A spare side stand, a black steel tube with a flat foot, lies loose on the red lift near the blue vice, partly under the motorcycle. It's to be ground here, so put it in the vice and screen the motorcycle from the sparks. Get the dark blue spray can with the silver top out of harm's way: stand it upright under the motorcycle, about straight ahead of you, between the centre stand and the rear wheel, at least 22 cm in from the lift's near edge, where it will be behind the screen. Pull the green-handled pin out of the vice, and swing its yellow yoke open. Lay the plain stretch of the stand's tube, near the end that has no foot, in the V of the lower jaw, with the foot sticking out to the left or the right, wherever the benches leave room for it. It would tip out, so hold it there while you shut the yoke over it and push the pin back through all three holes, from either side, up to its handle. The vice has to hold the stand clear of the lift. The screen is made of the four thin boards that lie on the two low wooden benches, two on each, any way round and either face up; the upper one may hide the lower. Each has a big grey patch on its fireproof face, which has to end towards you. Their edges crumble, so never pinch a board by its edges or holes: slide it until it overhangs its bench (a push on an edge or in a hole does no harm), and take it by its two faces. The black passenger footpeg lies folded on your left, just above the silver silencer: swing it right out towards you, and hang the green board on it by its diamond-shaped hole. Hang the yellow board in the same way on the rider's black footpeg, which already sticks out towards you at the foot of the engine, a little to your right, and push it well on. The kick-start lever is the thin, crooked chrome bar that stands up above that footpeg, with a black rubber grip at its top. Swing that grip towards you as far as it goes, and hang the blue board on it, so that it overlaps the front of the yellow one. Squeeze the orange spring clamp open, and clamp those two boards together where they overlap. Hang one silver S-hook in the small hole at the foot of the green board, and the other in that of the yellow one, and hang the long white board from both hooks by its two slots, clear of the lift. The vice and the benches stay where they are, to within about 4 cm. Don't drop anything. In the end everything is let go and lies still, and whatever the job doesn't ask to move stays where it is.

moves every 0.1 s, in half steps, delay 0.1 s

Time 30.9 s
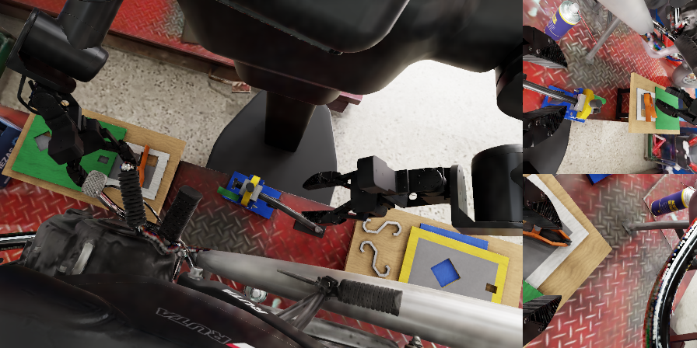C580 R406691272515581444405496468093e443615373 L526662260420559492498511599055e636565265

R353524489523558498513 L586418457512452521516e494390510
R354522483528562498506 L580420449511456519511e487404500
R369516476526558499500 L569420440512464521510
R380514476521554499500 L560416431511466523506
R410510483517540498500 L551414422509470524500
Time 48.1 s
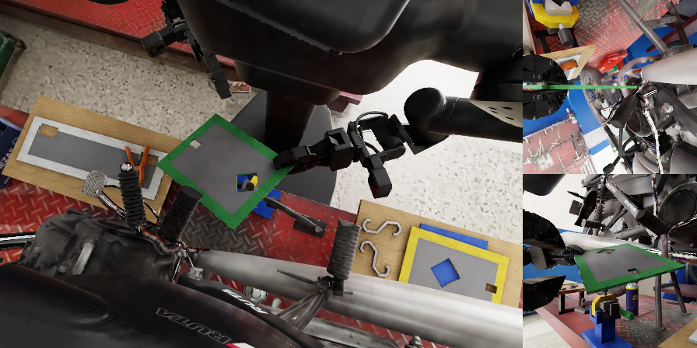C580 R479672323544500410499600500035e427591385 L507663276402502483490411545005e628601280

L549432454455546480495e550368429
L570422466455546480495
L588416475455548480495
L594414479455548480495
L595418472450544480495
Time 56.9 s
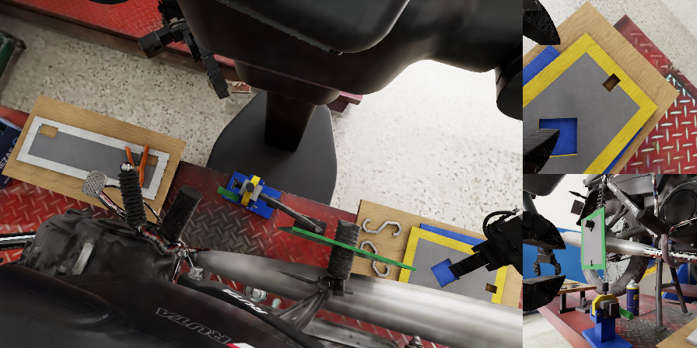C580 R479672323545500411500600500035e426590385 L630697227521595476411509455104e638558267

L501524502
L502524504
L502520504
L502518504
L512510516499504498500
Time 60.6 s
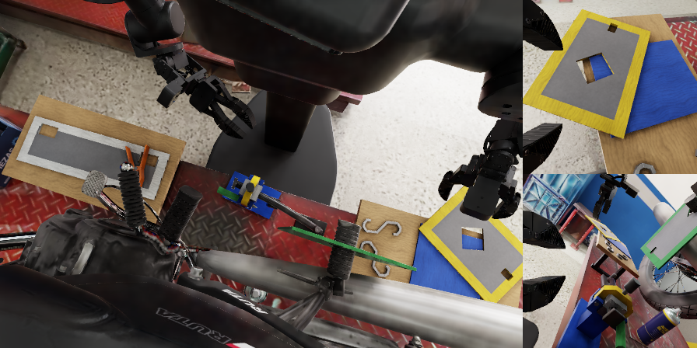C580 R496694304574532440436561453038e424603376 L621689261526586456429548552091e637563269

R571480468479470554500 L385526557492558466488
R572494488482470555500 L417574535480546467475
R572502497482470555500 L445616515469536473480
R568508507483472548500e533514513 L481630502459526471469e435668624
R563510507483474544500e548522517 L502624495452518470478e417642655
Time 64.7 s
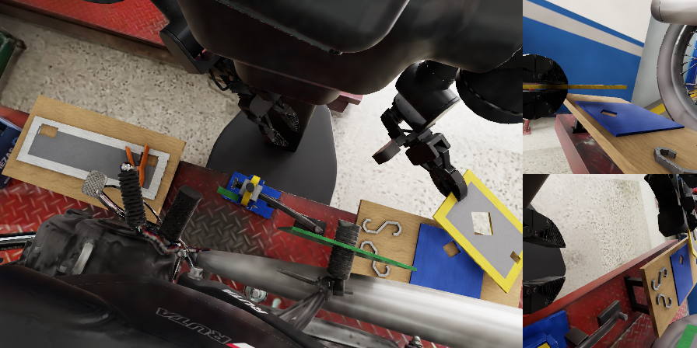C580 R519697304558568455439500421040e427604378 L621684270556512418467594491005e606596341

L505420617490472567495
L495428614490472571495
L470474590496470571495
L444516569503468572495e503442507
L414558534508470572495
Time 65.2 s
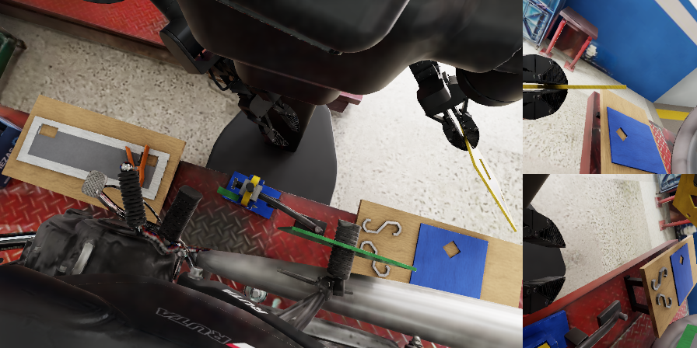C580 R519697304558568455439500421040e427604378 L616675294559546434423556470005e608571351

L406584516512472567495
L398596500512472567495
L396596497511472565495
L391590495515470564495
L387584490519470562495
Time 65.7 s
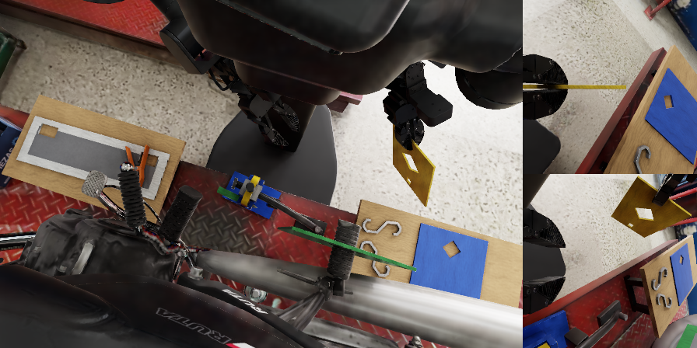C580 R519697304558568455439500421040e427604378 L591699298534584457413511451005e609577348

L375564480526470559495
L367546473535470554495
L359522461541472549495
L359508452544476545495e482590467
L368500448541478540495e468596466
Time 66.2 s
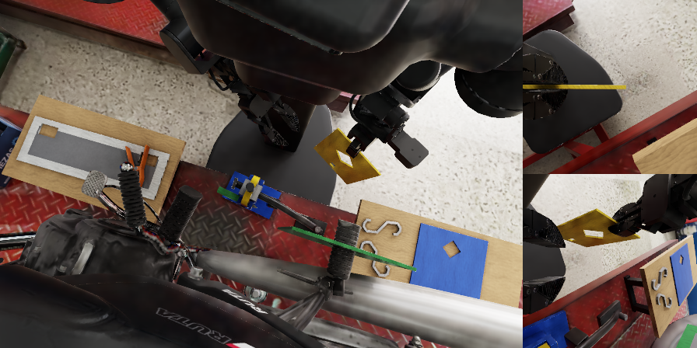C580 R519697304558568455439500421040e427604378 L561711297501600493428496431005e611591342

L383500450539478535495
L415502461527484525495
L444504471517490516495
L474502488509496509495
L492500493
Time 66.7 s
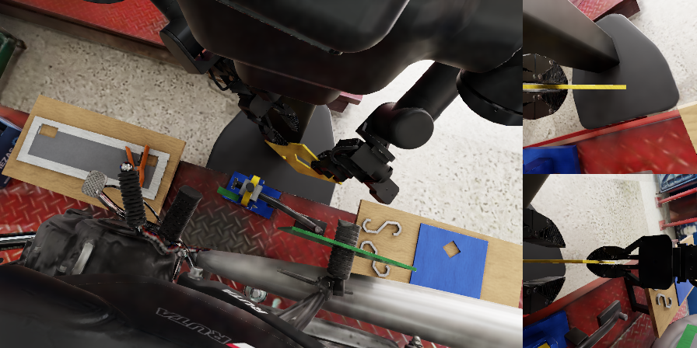C580 R519697304558568455439500421040e428605378 L537711290476595519439500421005e604609334

hold
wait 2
R506514490
R515530480
R526542472
R532548469
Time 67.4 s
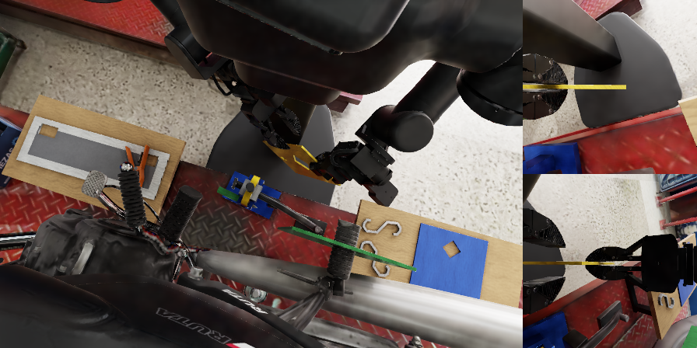C580 R521701302558568455439500421040e431607376 L538711290475595519439500421005e603610334

R530540475
R525530479
R515516490500498500461
R505506497500498500461
R500502500500500500471
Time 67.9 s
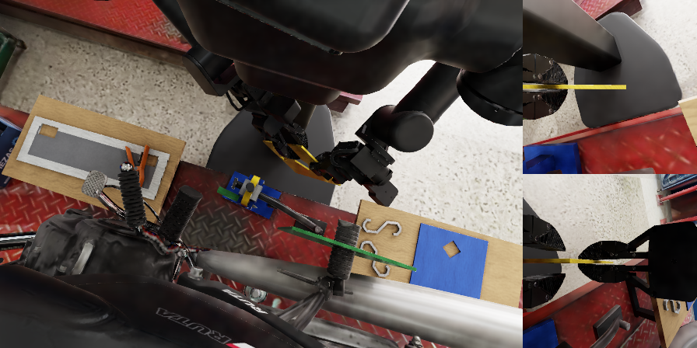C580 R527709297558568455439499421020e438615373 L538711290475595519439500421005e603610334

R501500502500500500491
hold
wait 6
L500500500500500500530
L500500500500500500530
L500500500500500500525
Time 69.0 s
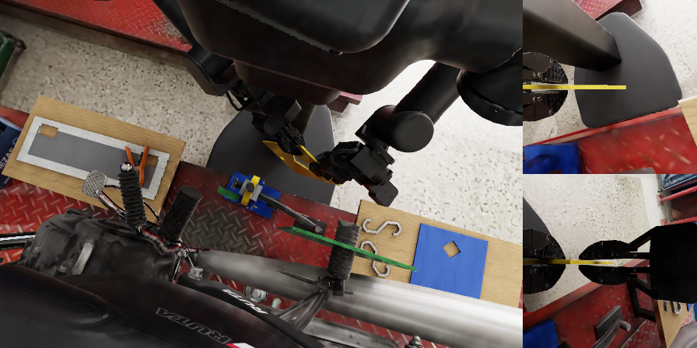C580 R527709297558568455439499420005e438615373 L538711290475595519439500421023e603610334

L500500500500500500511
hold
hold
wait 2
L506478495
L511456490
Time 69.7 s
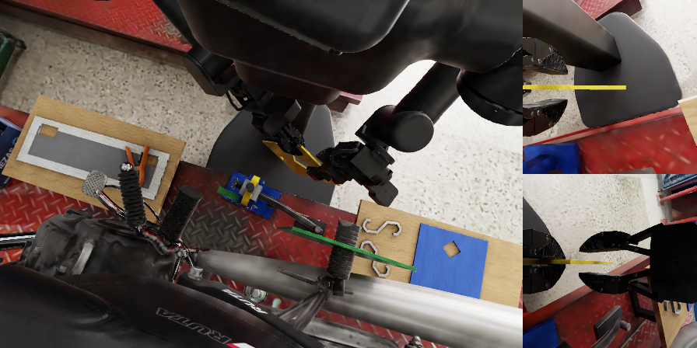C580 R527709297558568455439499420005e437615373 L538710290475595520439501421033e605609333

L519448484496512500500
L524448484494526501500
R478492506499490494496 L524468484493548503500e565494433
R458484514496480487496 L522490485491562504500e569504407
R411478518489466481496 L523500482488568503505
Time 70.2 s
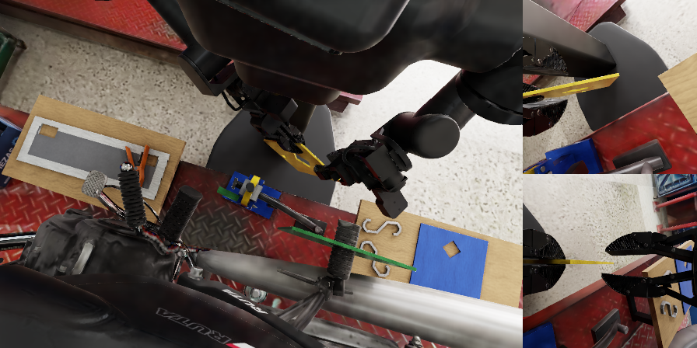C580 R524706299565564459445502417005e430612370 L543700286480596522418495444033e615606323

R387472528488454475496 L522500485488566503505
R371460522496458482496 L527500483488566503507
R379444511505464487496 L532500483489566505505
R407412500517476494496 L549498481489568505506
R418400486527486505496 L564494480488566503500
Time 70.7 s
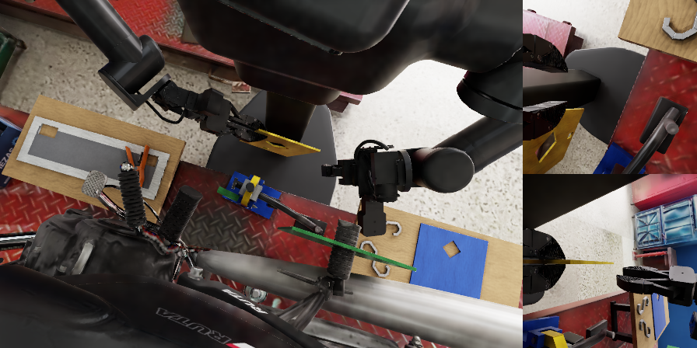C580 R500694304585550482474511404005e406601360 L549700284488597522401489496040e626605302

R443380483535490508496e416392449 L584492480488566503506
R449380482539494512496e422384431 L594488479488566503505
R454376478535498512496 L605488478489566501507
R452380474530498512496 L606486485490566503506
R447388468520502508496 L599486479490568503507
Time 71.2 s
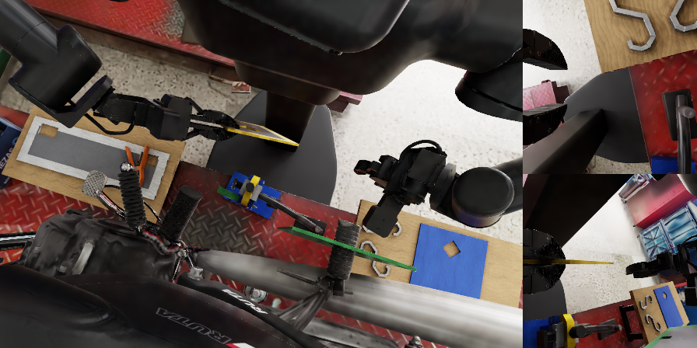C580 R484662299581558505474544414005e386567341 L574697278497599515420488558048e636587282

R440394458509506505496 L589486477490568503505
R432404451491516495496 L560488462491566504505
R433406439473522486496 L548488448492566502500
R427414431462530481496 L517488419490566503500
R426418425453534476496 L494490410490566503500
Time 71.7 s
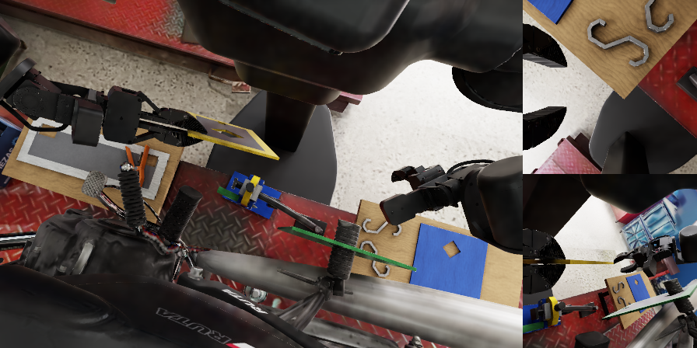C580 R471634284586548485465535413005e387534327 L589695265501600507469493595054e639572273

R432428433456532477496 L483492408488560503500
R440436440458530478496 L482492420493554503500
R457454456470522483496 L487496444495540503500
R470472470480514490496 L493498461496526502500
R486486485489506496496 L498500486500512500500
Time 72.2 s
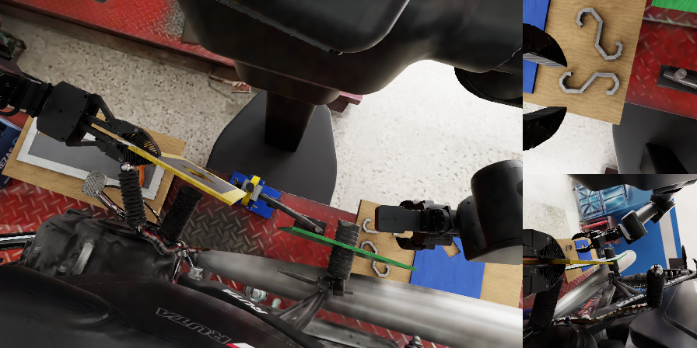C580 R459620272586524455451515414005e387536336 L585693247500600500510500600054e637571266

R494498496 L501500493
hold
hold
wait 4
R500502491 L502516499500498500500
R502504481 L504532498
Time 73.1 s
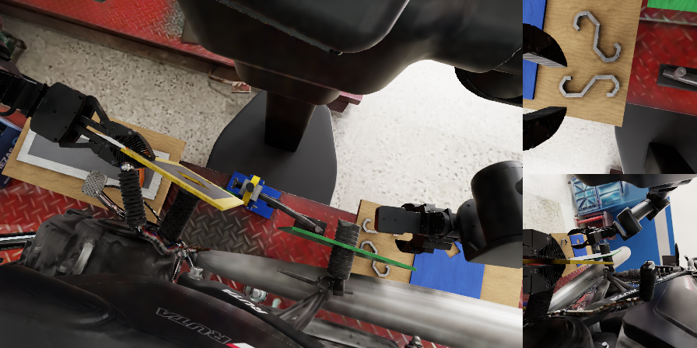C580 R458619270586522453450513415005e387539337 L585694246500600500512500599054e636571264

R499506479 L504534498500498500500
R493508481 L504530498
R489510481 L503524501
R489510481 L503520501
R488512479499498503496 L502510504
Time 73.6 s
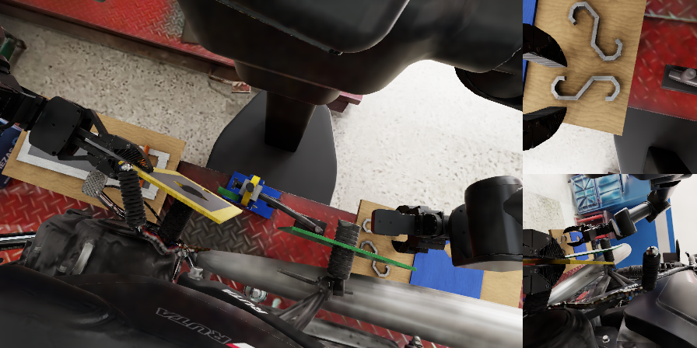C580 R456621265586522453450513414005e386542337 L586701246499600500511500599054e634572258

R486514476497496504496 L501504502
R483516468495496503496
R482516467495496503496
R482516467495496503496
R482514467493496503496
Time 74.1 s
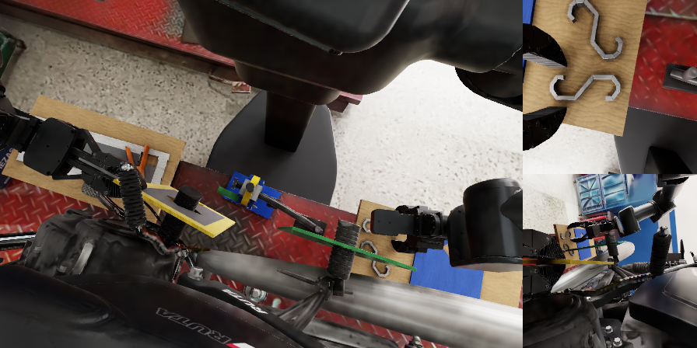C580 R453625258587523456453509412005e384549337 L586702246500600500511500599054e633572257

R486514476
R491514486
R498508496
hold
hold
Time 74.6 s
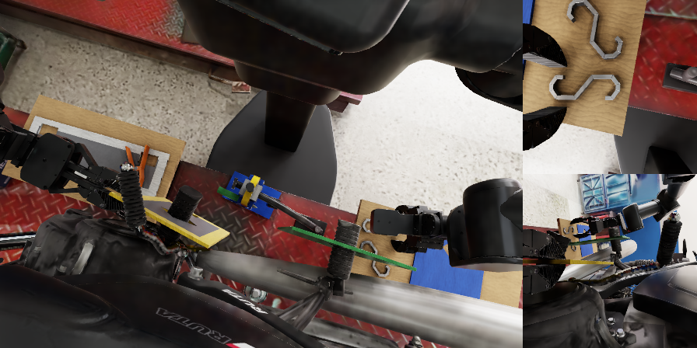C580 R451627255587522456454507412005e384555338 L586702246500600500511500599054e633572257

hold
R500500500500500500522 L500500500500500500460
R500500500500500500522 L500500500500500500460
R500500500500500500519 L500500500500500500460
R500502500501500502508 L500500500500500500468
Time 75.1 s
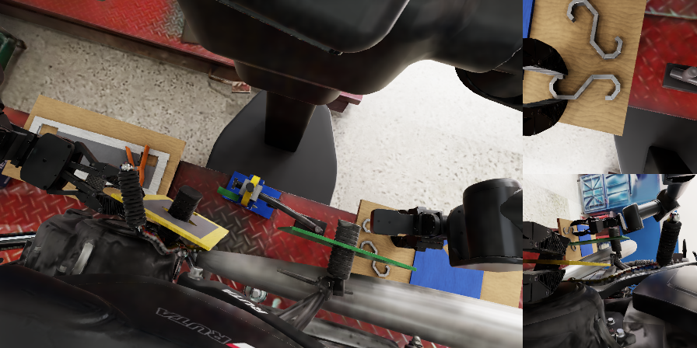C580 R451627255587522456454506412024e384554338 L586702246500600500511500599032e633572257

L500500500500500500468
L500500500500500500468
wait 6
R478494510 L497474504501498502490
R459490522 L493448508501494502490
R439490538500498504500 L456448548508468516490
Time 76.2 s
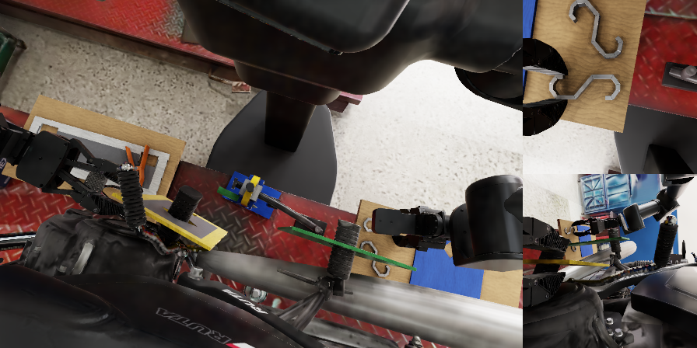C580 R447626257587522456454506411026e384551338 L586697247500600501510499600032e635572263

R429488552499496507500 L422458582512448530490
R440496582491486527500 L411464596516438532490
R458506611483476544500 L408468600519436531490
R505538593481476534500 L405474597522436523490
R545570565479482521500 L405476597526436517490
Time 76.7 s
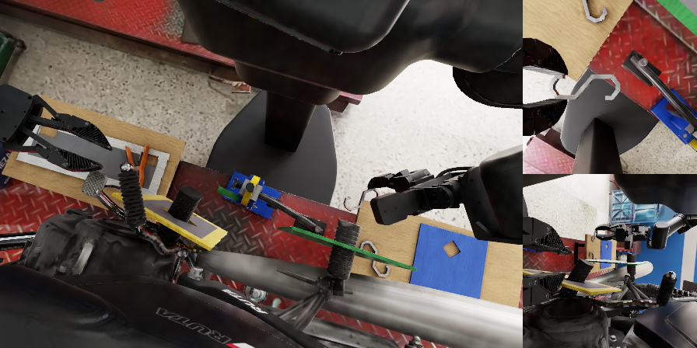C580 R437626276586537466467489406026e386541338 L567689269475596508464483592033e640574281

R574584538478486510505 L399482591529438510490
R582584523480488505505 L398486589535436503490
R588584518481490502505 L391498583539440497490
R591586518481490502500 L383506580541444494490
R592586520481488502500 L375518571547454486490e394660575
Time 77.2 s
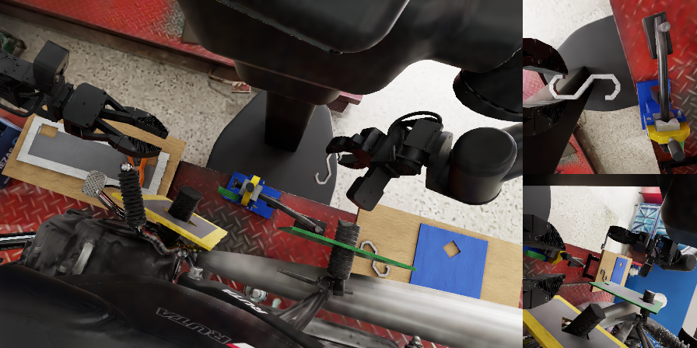C580 R455648286586541470482469407031e385557342 L543687293466592519421462548033e633592295

R592586520481488502500 L369528565552462479490e369660554
R588588522478488504500 L370536549550470478490
R587590525475488508500 L383538543548476479490
R585594524471488514500 L415528527535484485490
R585596524468488516500 L442520517522490490490e450538466
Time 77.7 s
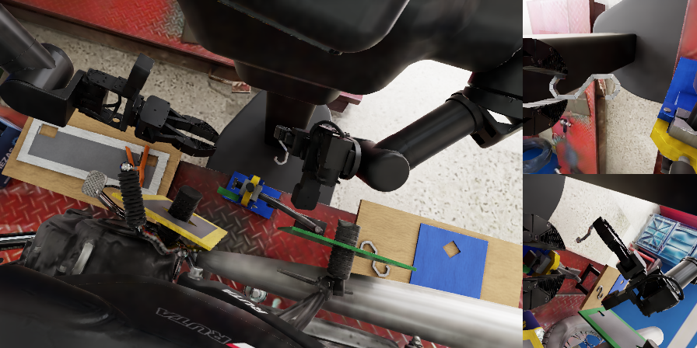C580 R477672292587541471496449414032e387580342 L515694308474584549406468506033e606624306

R583592525459486522500 L472510507509496496490e491514458
R578596525453486527500 L491502500
R574582520457488525500
R569576518462490523500
R552552506479496512500 Le513498467
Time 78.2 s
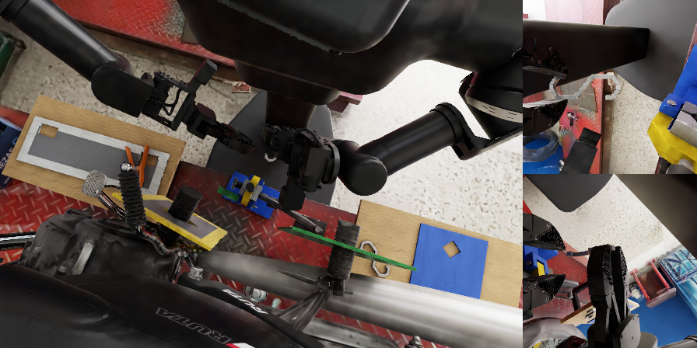C580 R495696296580548464522421442032e395598345 L510696309476581554404471501033e601628301

R542528500 Le517496461
R520514495
R508506498 L497498499
R500504500 L497498499
hold
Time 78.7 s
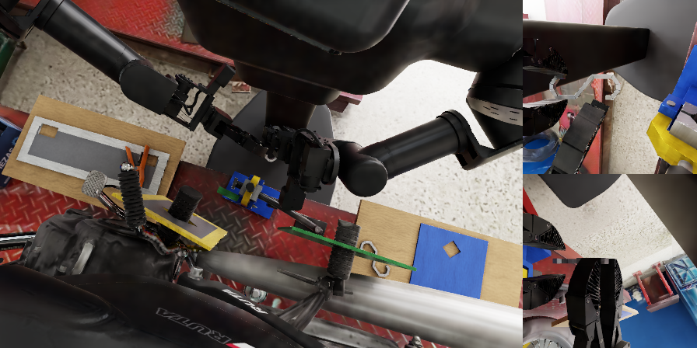C580 R501701296579548462524419447032e401606346 L510696309476581554404471501033e603627296

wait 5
R509506496
R518514491
R526518485500498500500
R530520483
R527516483
R523514487499498498500
